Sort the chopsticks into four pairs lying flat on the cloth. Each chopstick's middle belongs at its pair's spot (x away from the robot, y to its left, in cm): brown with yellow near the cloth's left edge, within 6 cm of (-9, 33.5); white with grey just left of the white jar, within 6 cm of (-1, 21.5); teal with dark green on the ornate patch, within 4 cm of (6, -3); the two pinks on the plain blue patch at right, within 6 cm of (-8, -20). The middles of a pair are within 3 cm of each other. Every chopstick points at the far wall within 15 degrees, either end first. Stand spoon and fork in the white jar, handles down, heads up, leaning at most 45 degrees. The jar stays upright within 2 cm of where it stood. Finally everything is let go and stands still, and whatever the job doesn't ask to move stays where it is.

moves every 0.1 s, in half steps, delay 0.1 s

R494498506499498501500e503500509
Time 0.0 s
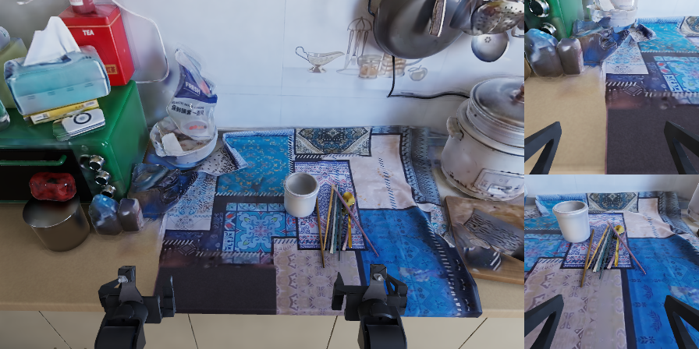C546 R559695362503534594600499497100e566710246 L442698361502536593600498498100e429710245

R480498522497496506500e515496530
R453494544496490510500e528492560
R427488569493482513500e543484595
R420492576486478511500e557472618
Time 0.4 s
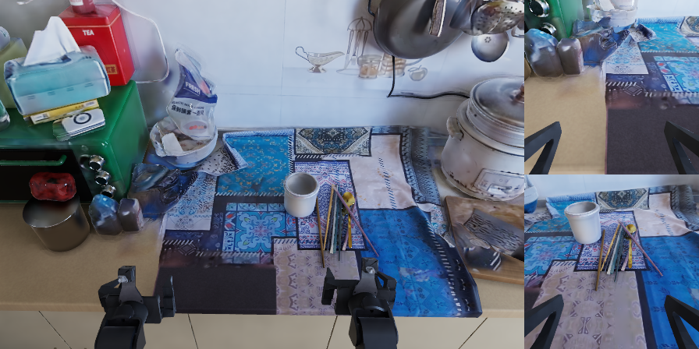C546 R551694366496536593600507502100e568709252 L442698361502536593600498498100e429710245

R415502576477478506500e563458632
R419516569470478501500e564442639
R433528560465480496500e564428639
R467542549459490487500e564414631
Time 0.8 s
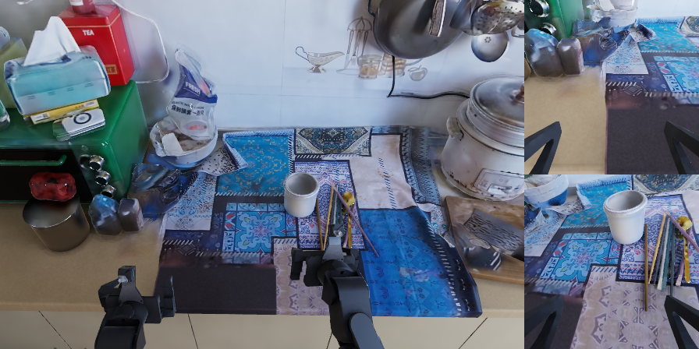C546 R532695379478551583597518515100e578701277 L442698361502536593600498498100e429710245

R500550540456498479500e560402621
R531550531458504474500e556396605
R562546526459510473500e552398587
R583540522463516471500e545404568
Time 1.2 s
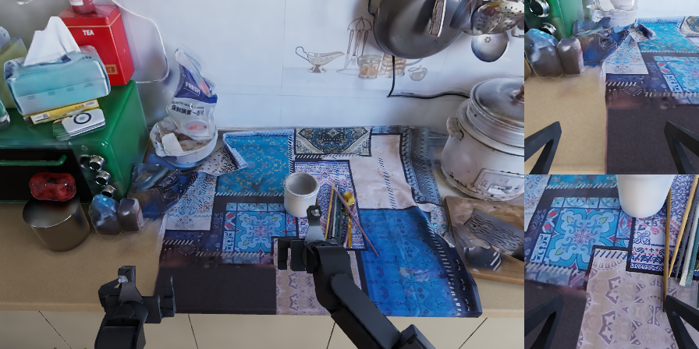C546 R528703384481575563598514513100e588684299 L442698361502536593600498498100e429710245

R590528518470520476500e536416551
R582518512479518481500e529434536
R562508509489514486500e521458519
R541504507496508490500e511478509
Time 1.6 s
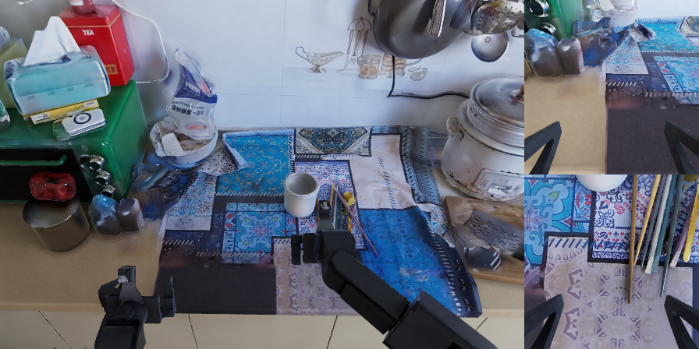C546 R539708386496588548600504502100e593670309 L442698361502536593600498498100e429710245

R523502506499504496500
R521500504
R523498506
R521498507
R523498506
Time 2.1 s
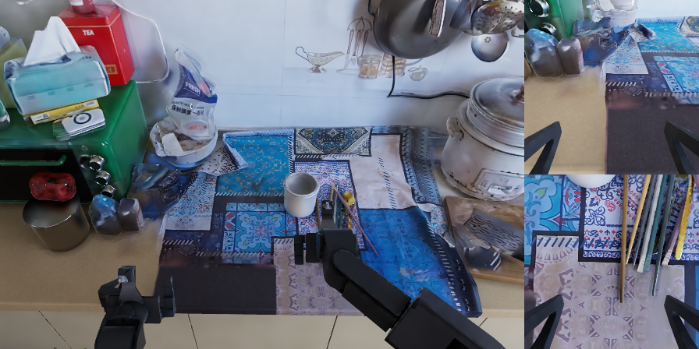C546 R541709386498588547600502501100e594668310 L442698361502536593600498498100e429710245

R518498504
R511498503
hold
hold
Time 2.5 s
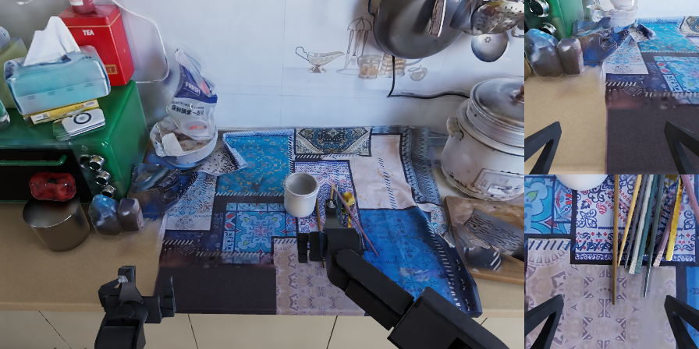C546 R543709387499588547600501500100e595668310 L442698361502536593600498498100e429710245

hold
hold
R501506501500500500460
R501512504500502500460
R501514504499502499460
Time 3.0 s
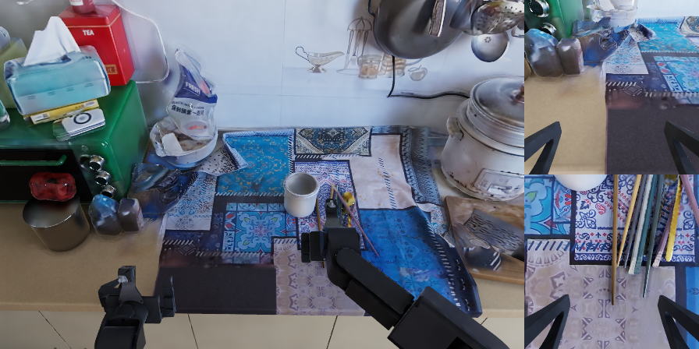C546 R544709387500588547600501499076e595668310 L442698361502536593600498498100e429710245

R496516504500502500467
R491518506500500500483
R491518503499500501494
R487520499
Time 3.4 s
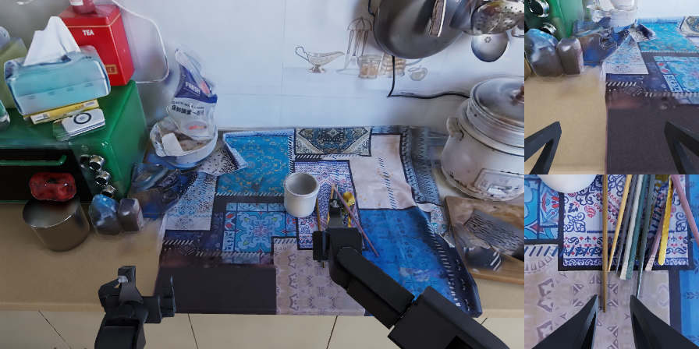C546 R547711388502588547600499497031e595668310 L442698361502536593600498498100e429710245

R482522496
R479520496
R476524493
R476528490
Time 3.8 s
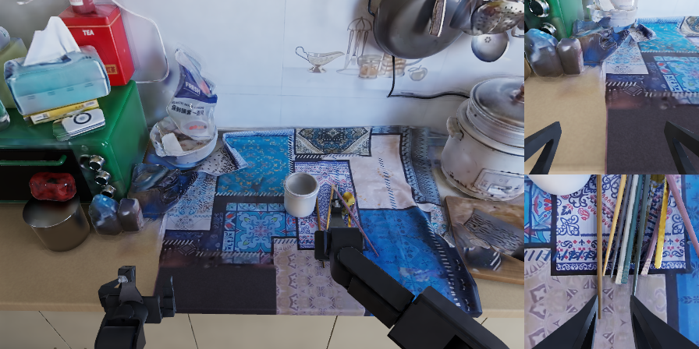C546 R548712390503588548600498496031e595668310 L442698361502536593600498498100e429710245

R476530487
R476532487
R476532490
R475530489
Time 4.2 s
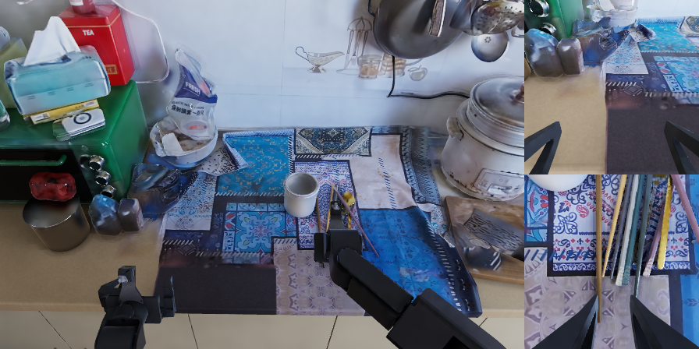C546 R548714390503588548600498497031e594669310 L442698361502536593600498498100e429710245

R476530487
R477530489
R477528489
R477524489
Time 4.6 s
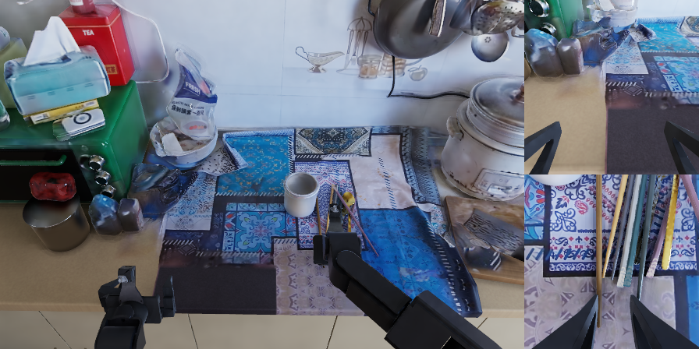C546 R547717390503588548600498497031e594669309 L442698361502536593600498498100e429710245

R477518489
R475516489
R475516489
R475516489
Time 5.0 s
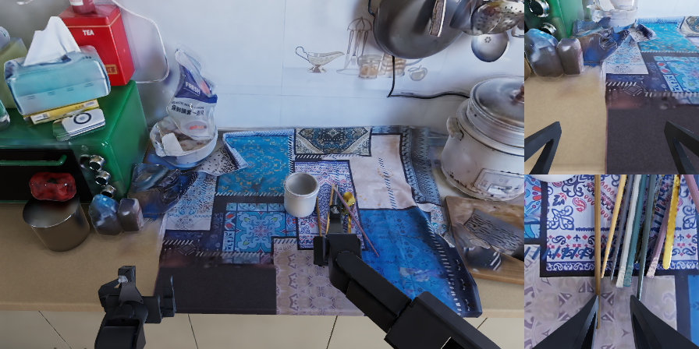C546 R547718390503588547600498497031e593670309 L442698361502536593600498498100e429710245

R480512491
R492506497
R497504500
R499508499
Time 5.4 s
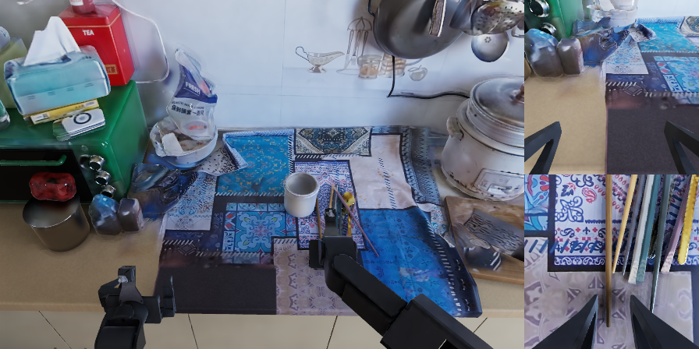C546 R545719388501588547600500498031e592671309 L442698361502536593600498498100e429710245

R499510499
R499512499
R499512499
R499516499
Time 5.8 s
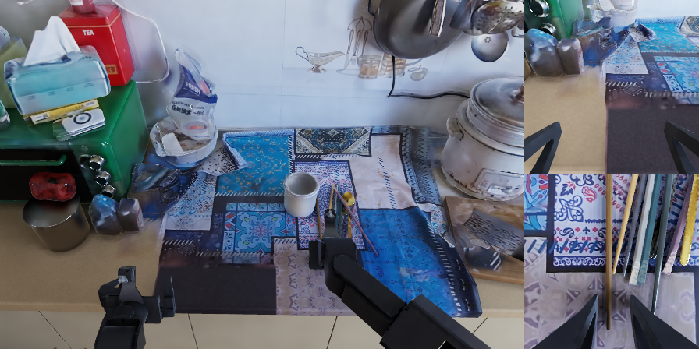C546 R545720389501588547600500498031e592672309 L442698361502536593600498498100e429710245

R499520496
R500524494
R500500500500500500500
R500500500
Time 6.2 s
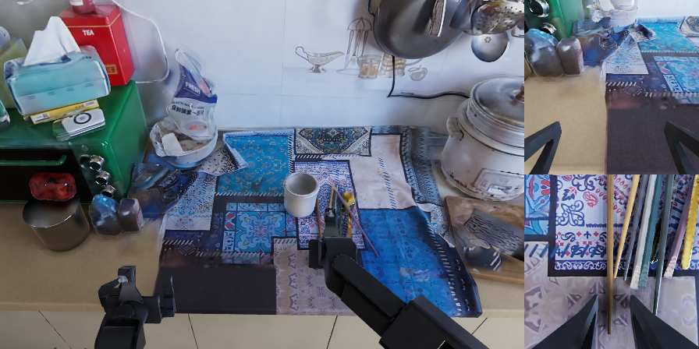C546 R544720390501588548600501498031e592672309 L442698361502536593600498498100e429710245

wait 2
R500504500
R500506500
R500506500500500500468
R500506500500500500468
R497506497500500500481
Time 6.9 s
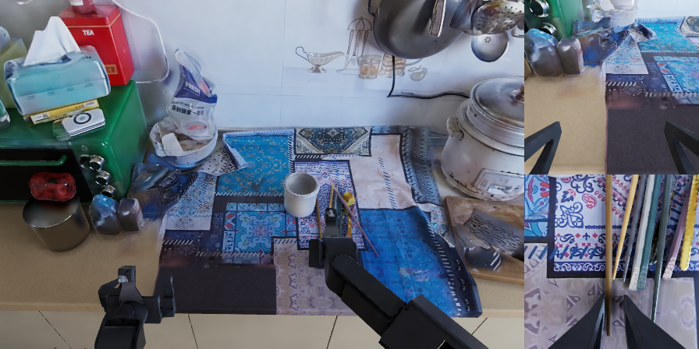C546 R545720390501587549600501497011e591672309 L442698361502536593600498498100e429710245

R499506496
R496506496
R497506497
R497506497
R499506496
R499506496
R499506496
R499506496
R499506496
R499506496
R497506497
R500494489 L496498496
R502484484 L490496493
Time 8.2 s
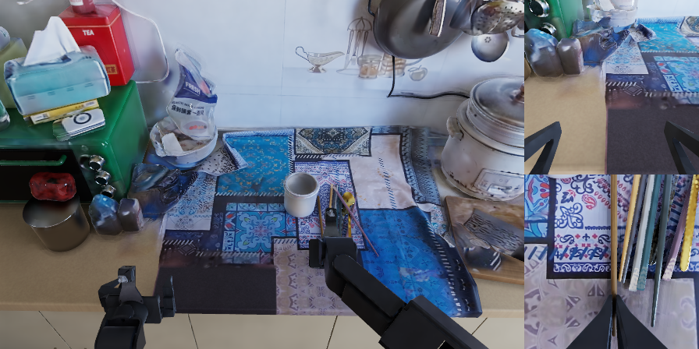C546 R545720390501587549600501497004e592672308 L442698361502536593600498498100e428710245

R506460458 L477492486
R515440438 L465490476
R523442410506496497497 L451486464
R525454388506496497497 L449486460
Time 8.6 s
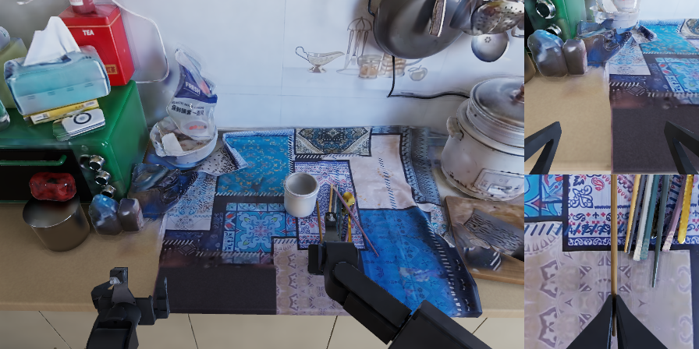C546 R544714381500588547600502496004e595672306 L438697359503535593600497498100e426709243

R489474384503494500497 L448482459
R461478398503492500497 L447480457
R418478434503490503497 L447480457
R390482457503490506497 L447480460
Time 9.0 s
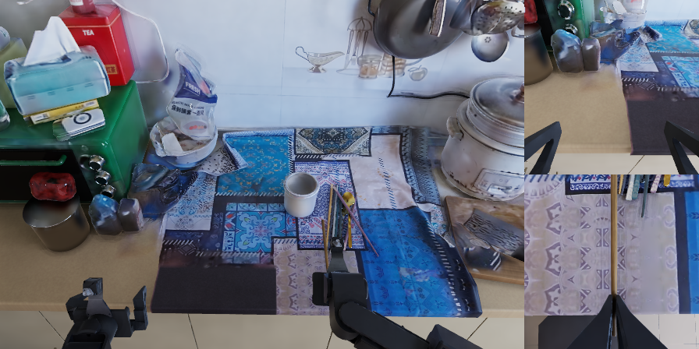C546 R542711360501588547600501496004e600673300 L429695352503536593600496498100e419706236

R362484485503490509497e410498577 L455482466
R353476505506490509497e398488587 L461486469
R368470532508492506497 L473490476
R377484537506494506497 L479490481
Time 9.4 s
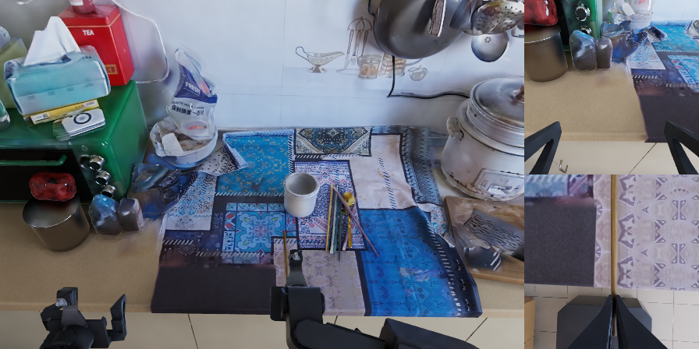C546 R517711354493589545600507501004e584675310 L421692346502536593600497499100e413703230

R381492544503496506497 L490492490
R384488553503496506497 L496494493
R388488566501498507497e395490533 L499498496
R393486577503498509497 L499498496
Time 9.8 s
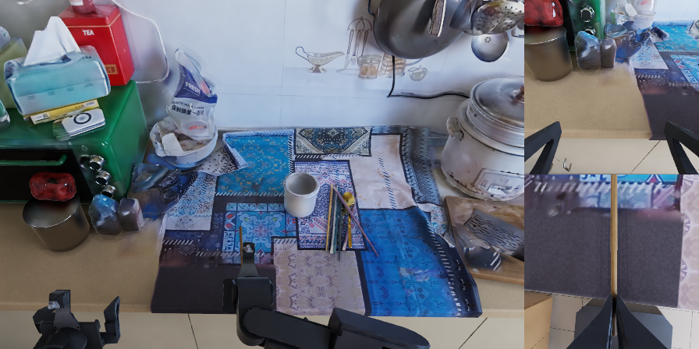C546 R491712360486589544599512507004e563678317 L419692345502536593600497499100e412702228

R403488584504500507497 L500498494
R408496580501500507497 L499498496
R433508569500502506497 L499498496
R456514558
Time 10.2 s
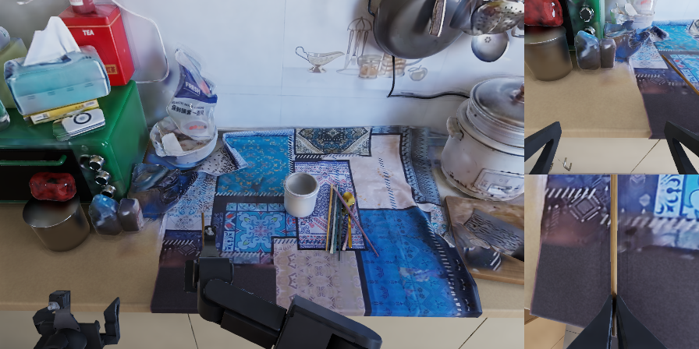C546 R469713371478587543598519511004e544677319 L419692345502536593600498499100e412701227

R488520540
R503518525
R508508517
R507504513e508490509
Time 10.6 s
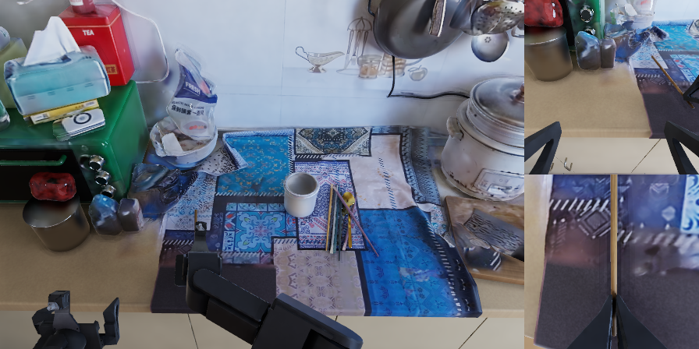C546 R464717377479587544598519510004e537677319 L419691344502536593600498499100e412701227

R501500507e507488510
R508496511
R511494514
R511496514
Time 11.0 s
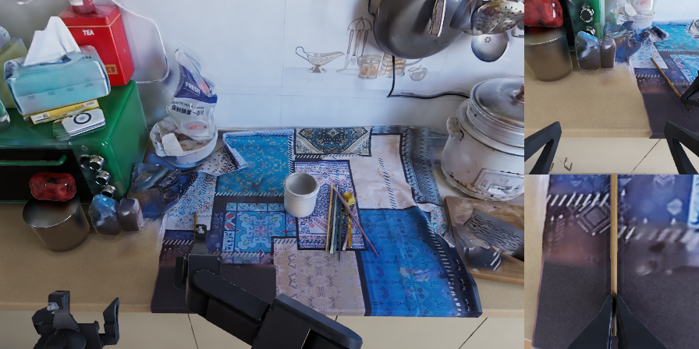C546 R463719376477587543597521509004e537677319 L419691344502536593600498499100e412701227

R511500514
R513500513
R511498511501500499514
R510496513501500499510
R513494513501500499508
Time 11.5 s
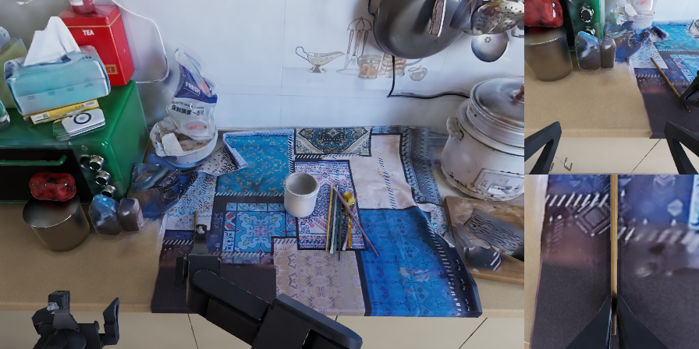C546 R464719376477587543597520510009e537677319 L419691344502536593600498499100e412701227

R513494513
R513492513
R507492510
R506492509
R506492509
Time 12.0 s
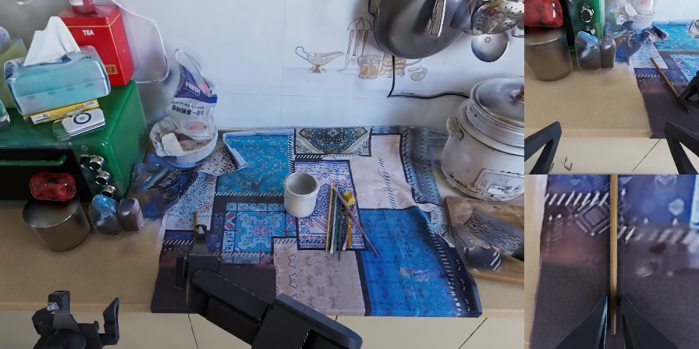C546 R463719376477587543597520510014e537677319 L419691344502536593600498499100e412701227

R504494507
R506498506
R506500503
R506502503
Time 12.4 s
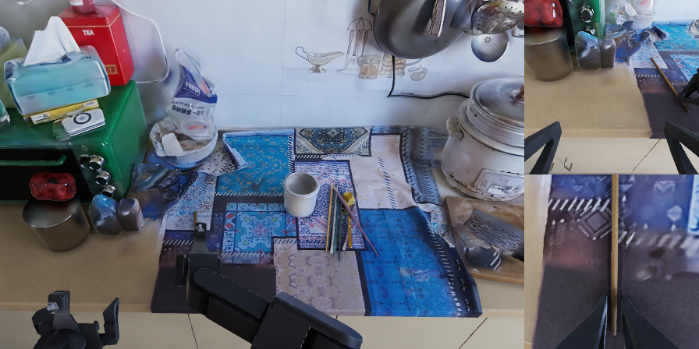C546 R463719377477587544597520510014e537676319 L419691344502536593600498499100e412701227

R504502501
hold
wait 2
R499488507
R499474513
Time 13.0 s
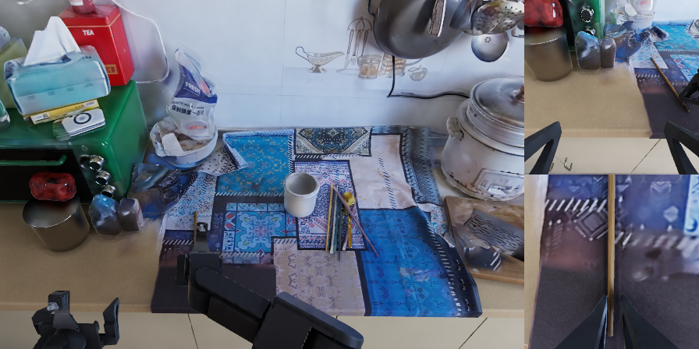C546 R464719377478587544597520510014e537676320 L419691344502536593600498499100e412701227

R497448525501500501519
R494434534501500501519
R514448528503500500511
R532468519501498499500
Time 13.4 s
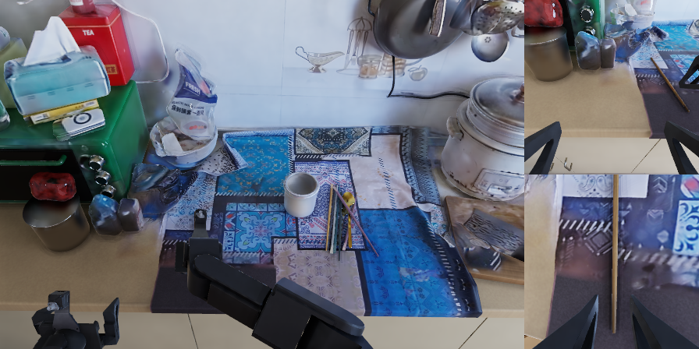C546 R464710382477587544597520511031e539671323 L419691344502536593600498499100e412701227

R578492516501496496500e576488512
R612494525503494494500
R636488532506492492500
R633488526504490493500
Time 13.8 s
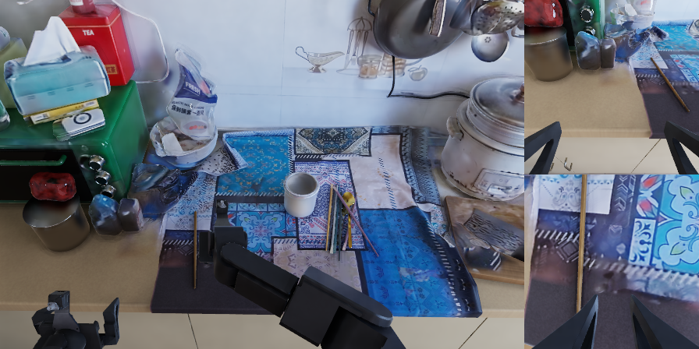C546 R481708386479588543598517514032e552667326 L419691344502536593600498499100e412701227

R627488523504490496500
R629488525504490496500
R631486528503492494500
R636486529503494494500
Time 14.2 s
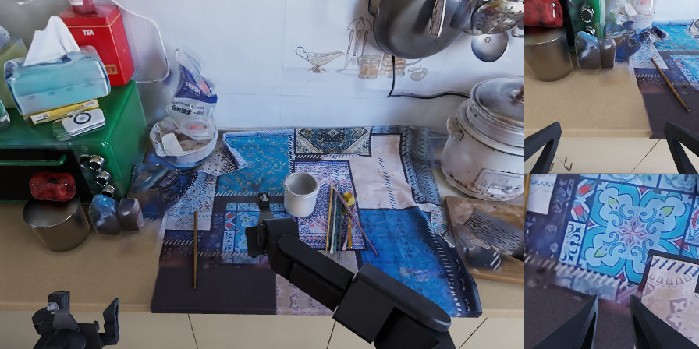C546 R507708391480588542597512523032e575664323 L419691344502536593600498499100e412701227

R634486531503494494500
R636490529503494494500
R640492533504494493500
R647496535503496492500
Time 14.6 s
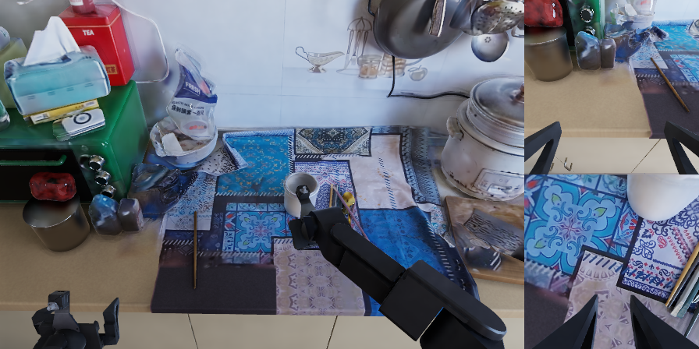C546 R531706395479588542595507531032e592658318 L419691344502536593600498499100e412701227

R650498535501498493500
R650500535501498493500
R637506531501500493500
R624510526501502493500
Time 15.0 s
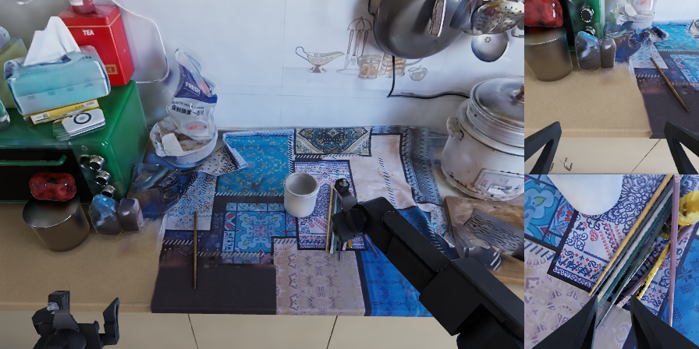C546 R557706401480588542592502538032e603652313 L419691344502536593600498499100e412701227

R578524516
R544534510
R514534503
R501532499
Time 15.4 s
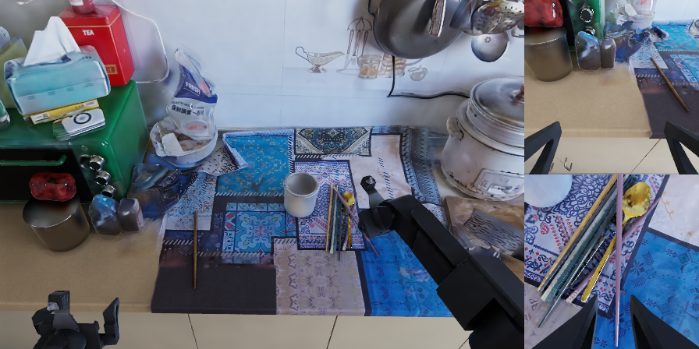C546 R572708405482588544593500537032e606649312 L419691344502536593600498499100e412701227

R496526496
R492520494
R489518494
R489518494
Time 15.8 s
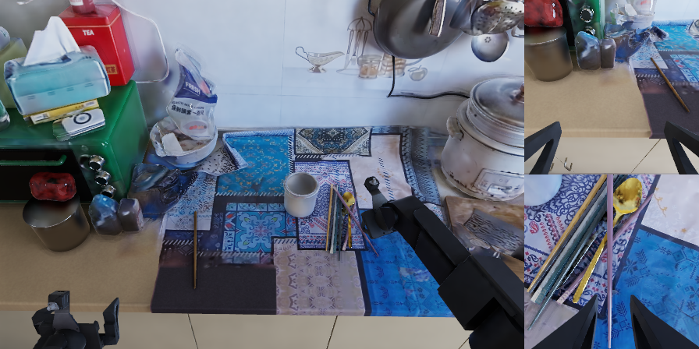C546 R573709405483588545593500536032e606649312 L419691344502536593600498499100e412701227

R489518494
R489518494
R489516494
R487514496
R492508497
R496504499
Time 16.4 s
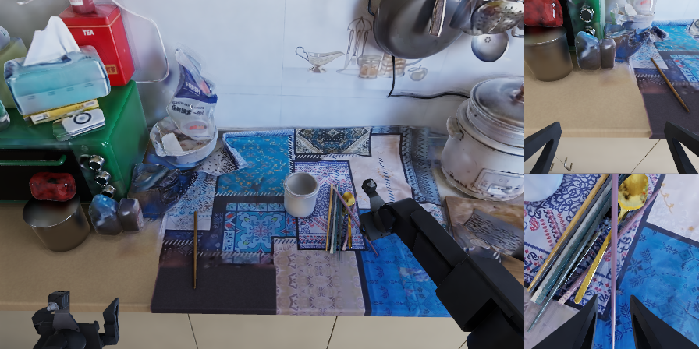C546 R572711405483588544593500536032e605650312 L419691344502536593600498499100e412701227

hold
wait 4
R503506500
R504512501
R504512501
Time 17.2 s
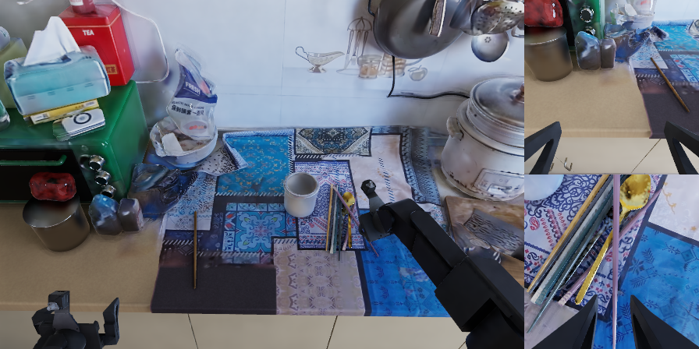C546 R572712405483588544593500537032e605650312 L419691344502536593600498499100e412701227

R500512500
R499512501
R497512500
R499514499
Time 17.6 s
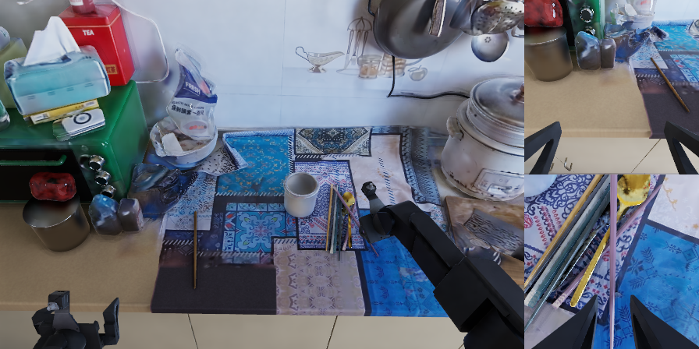C546 R573714405483588544593500536032e604651312 L419691344502536593600498499100e412701227

R499514499
R500510500
R499512499
R499512501
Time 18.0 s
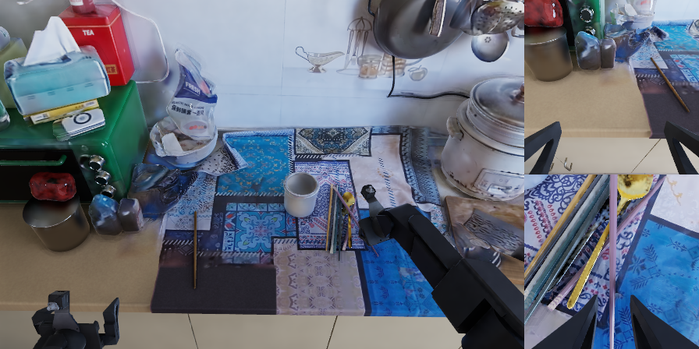C546 R573716405483588544593500536032e604651313 L419691344502536593600498499100e412701227

R497510500
R497510500
R497508500
R499508499
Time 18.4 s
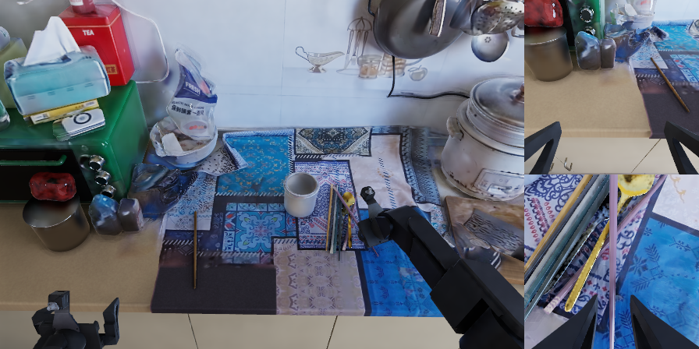C546 R573718405483588544593500536032e603652313 L419691344502536593600498499100e412701227

R499506499
R499504501
hold
hold
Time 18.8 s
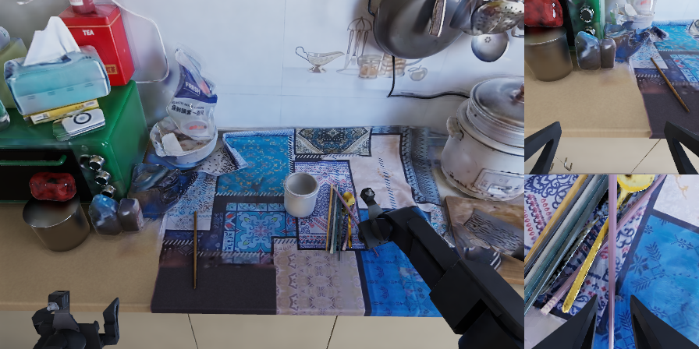C546 R573719405483588543593500536032e603652313 L419691344502536593600498499100e412701227

hold
R499498501500500500468
R499498501500500500468
R499498501500500500481
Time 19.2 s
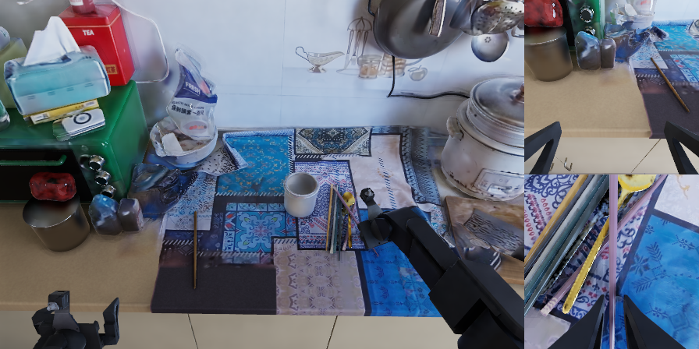C546 R573719405483589543593500536012e603652313 L419691344502536593600498499100e412701227

hold
hold
hold
hold
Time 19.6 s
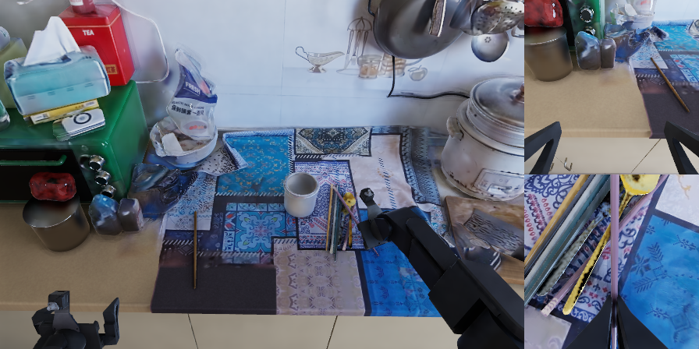C546 R572719405483589543593500536004e603653313 L419691344502536593600498499100e412701227

hold
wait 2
R497486506
R494474511
R490450521
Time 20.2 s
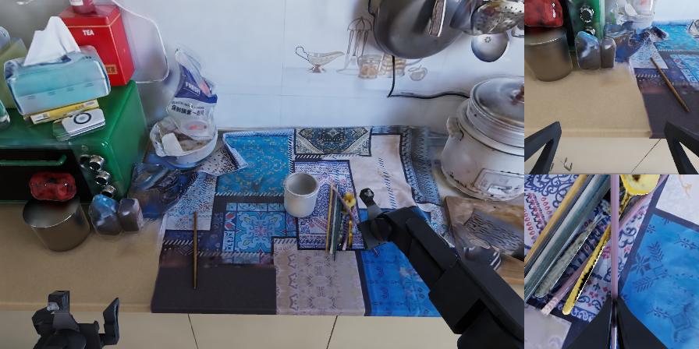C546 R572719405483589542593500536004e602652313 L419691344502536593600498499100e412701227

R486424537
R498428524504504501496
R514450500503510503496
R547474459499520501496
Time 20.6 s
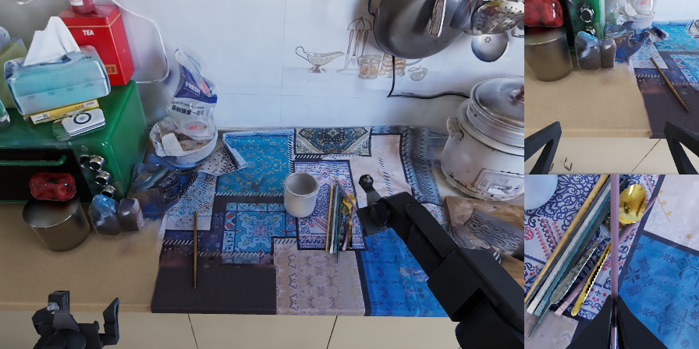C546 R571710408485589542594499535004e603649314 L419691344502536593600498499100e412701227

R582484433497532500496
R611506410494538500496
R605514405494538500496
R566524427496526501496
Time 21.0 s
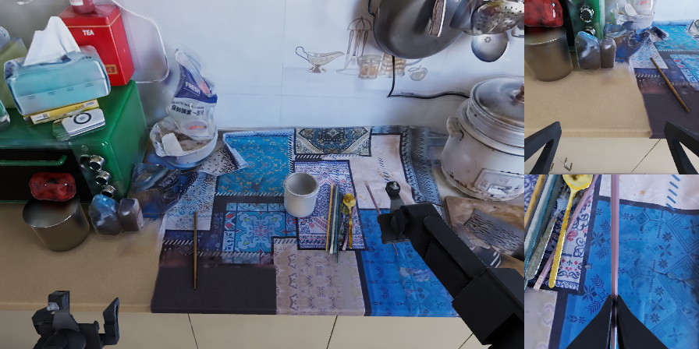C546 R586709397496591542599499511004e612650305 L419691344502536593600498499100e412701227

R540534449497516503496
R521536473499508501496
R513530485
R513516493
